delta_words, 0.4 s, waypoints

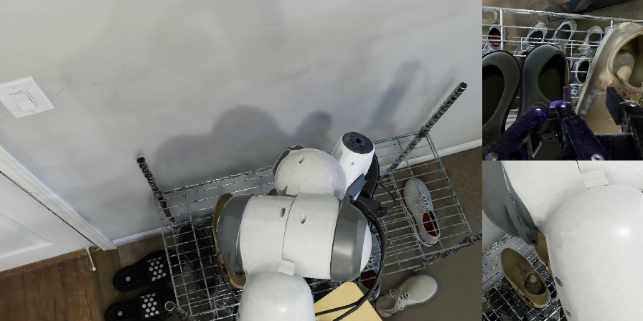R 226 1329 340, -6 97 -24, -95 -13 -28, 40. Camera 1256, 0 93 36, 100 0 0

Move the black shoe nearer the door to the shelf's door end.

R right 11 down 49 away 20 tipnear 1 cw 1 tipleft 2 close 1
